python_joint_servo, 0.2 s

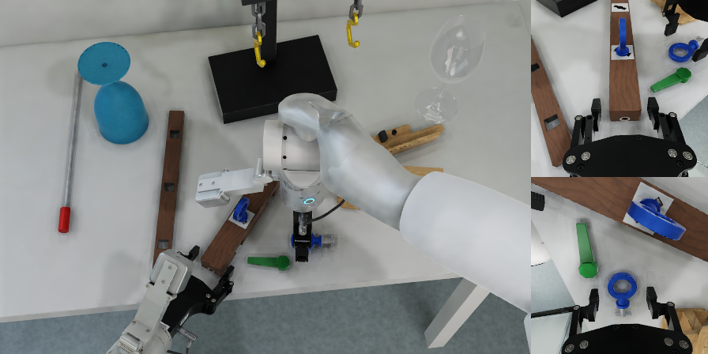R joints 98 -3 -127 -51 52 48 58, 506 -24 36, 1 -5 -100, 99 -12 1, 54. L joints -12 53 47 -110 -47 10 9, 465 115 28, 77 -51 -38, -55 -83 0, 52. Camera 93 53 1040, 45 -2 -89, -5 -100 0
right.servo_j([1.712, -0.053, -2.214, -0.889, 0.912, 0.831, 1.007])
right.gripper.move(0.054)
left.servo_j([-0.208, 0.931, 0.828, -1.915, -0.823, 0.173, 0.160])
left.gripper.move(0.052)

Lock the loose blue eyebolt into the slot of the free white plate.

right.servo_j([1.681, -0.043, -2.181, -0.880, 0.878, 0.838, 1.009])
right.gripper.move(0.053)
left.servo_j([-0.229, 0.897, 0.838, -1.882, -0.810, 0.179, 0.153])
